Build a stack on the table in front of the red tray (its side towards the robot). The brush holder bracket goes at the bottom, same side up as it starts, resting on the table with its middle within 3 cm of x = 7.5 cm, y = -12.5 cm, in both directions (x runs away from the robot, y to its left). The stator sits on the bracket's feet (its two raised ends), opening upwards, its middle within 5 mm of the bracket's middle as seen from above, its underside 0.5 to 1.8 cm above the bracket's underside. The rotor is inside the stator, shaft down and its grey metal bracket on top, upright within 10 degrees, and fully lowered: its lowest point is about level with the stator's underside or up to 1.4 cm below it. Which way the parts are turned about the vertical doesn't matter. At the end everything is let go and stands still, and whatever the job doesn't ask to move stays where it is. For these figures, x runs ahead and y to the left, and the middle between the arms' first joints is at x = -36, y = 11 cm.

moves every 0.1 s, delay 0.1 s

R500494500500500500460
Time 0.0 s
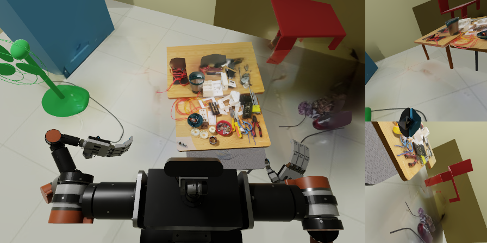C561 R624789350501561579414541470141e651775270 L381786382499535594600500501144e349771314

R500488500500500500460
R500487500500500500475
R500487500500500500471e503497487
R501486500e501497484
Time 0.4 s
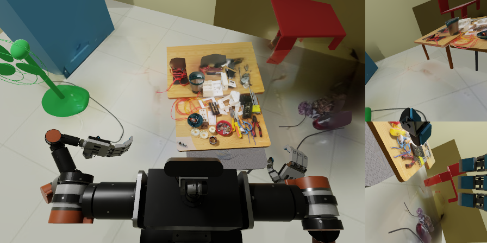C561 R624784350501561579414541469066e652773269 L381786382499535594600500501144e349771314

R502493499
hold
hold
hold
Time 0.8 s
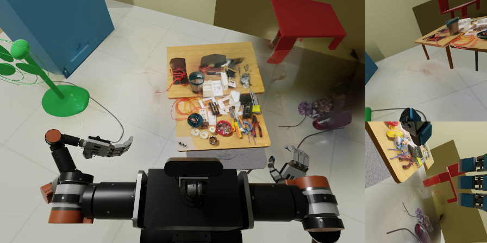C561 R624781350501561579414541470066e653773266 L381786382499535594600500501144e349771314

hold
R495501503500498500500e500500502
R481502513498493499500e500502509
R463504524496488496500e500503519
R448504530496483494500e500503527
R436504531495479491500e501502532
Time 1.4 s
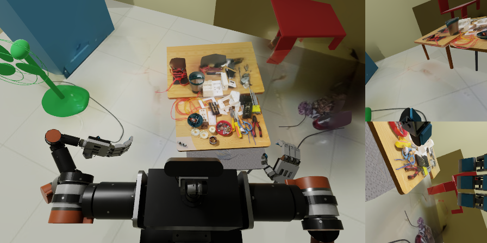C561 R612783358492565576421542456066e653773272 L381786382499535594600500501144e349771314

R429506527495477488500e501500536
R427508521496475486500e501498538
R430511514497476483500e501495538
R438513507498478481500e501493536
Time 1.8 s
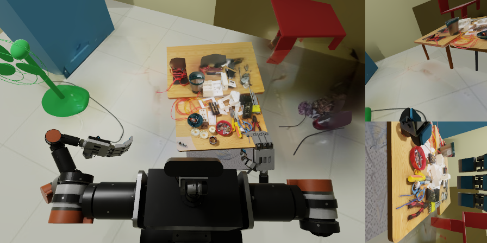C561 R580787369481574564453550428067e653773287 L381786382499535594600500501144e349771314

R448514502498481482500e501492532
R461514499499485484500e500492526
R473512498500488487500e500493519
R486507499500493493500e500496511
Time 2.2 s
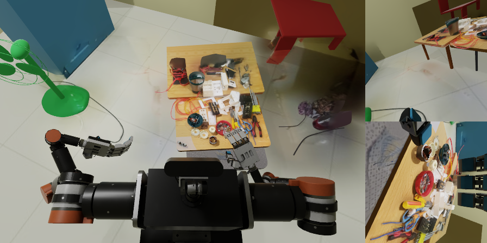C561 R559794370485581557488556418067e654770300 L381786382499535594600500501144e349771314

R496502500e500499504
hold
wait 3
R497500500e498501501
R489501499501497500500e495502505
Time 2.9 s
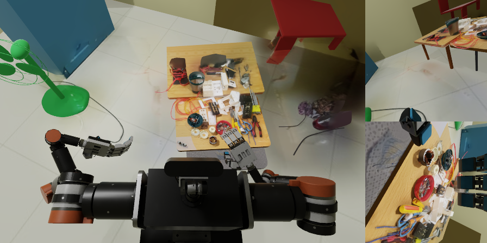C561 R557795370486582556494556417067e653769303 L381786382499535594600500501144e349771314

R479503498501493501500e491502510
R470504498501490501500e486502514
R462505498501487501500e482502518
R456506497501484500500e477501522
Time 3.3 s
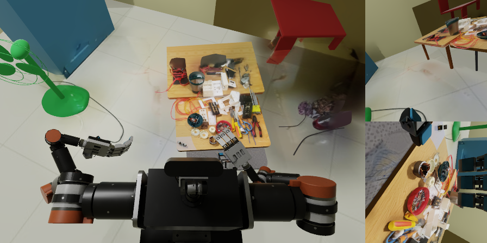C561 R548796369479581555502557418067e650770306 L381786382499535594600500501144e349771314

R452508495501482499500e474500525
R450510495500482497500e470498527
R450512495500482495500e467495528
R452514496500481494500e464492529
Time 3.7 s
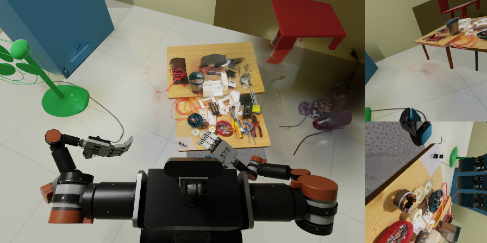C561 R524801367465582546529555422067e637769319 L381786382499535594600500501144e349771314

R455515498500481492500e462488528
R459515502500483490500e461485527
R464515506500485488500e461482525
R469513511500488486500e461479522
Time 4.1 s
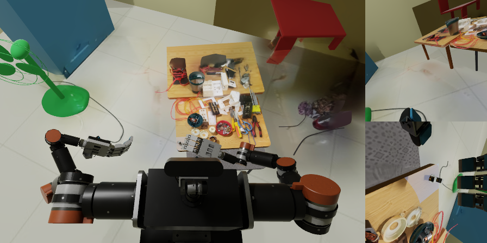C561 R505809367466588533557547433067e620764331 L381786382499535594600500501144e349771314

R474510516500490486500e462477519
R478506520501492487500e462477516
R482502523502495487500e465476512
R486498524501497487500e469477509
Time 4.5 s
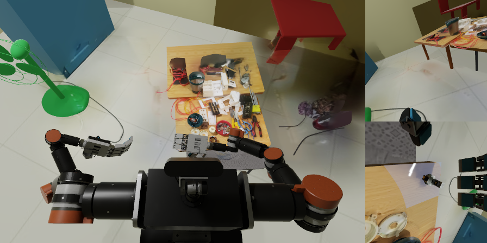C561 R495814374481594528574532441067e604754339 L381786382499535594600500501144e349771314

R489494525502499488500e472478506
R490491525503501491500e475480504
R492490522502502493500e478483502
R494490518502501494500e483487500
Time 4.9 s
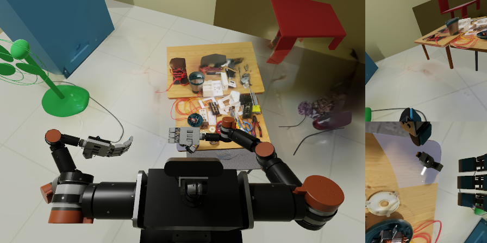C561 R491811385497596529579520442067e592745342 L381786382499535594600500501144e349771314

R496492513502501496500e487491499
R497495507e494495500
R499498502e497498500
hold
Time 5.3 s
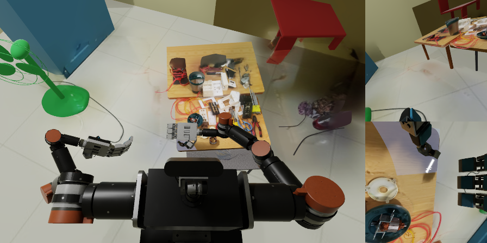C561 R490809390503595531579517441067e587742342 L381786382499535594600500501144e349771314

hold
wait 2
R503504499
R507508497
R509510496499499499500
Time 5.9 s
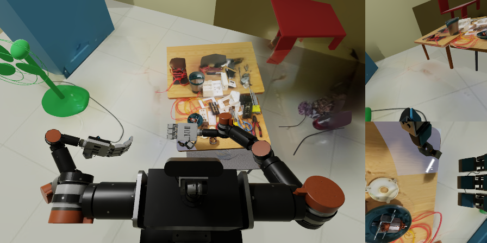C561 R491810389503595531579517441067e587742342 L381786382499535594600500501144e349771314

R506507498
R502509500
R501513500
R500514499e480511484
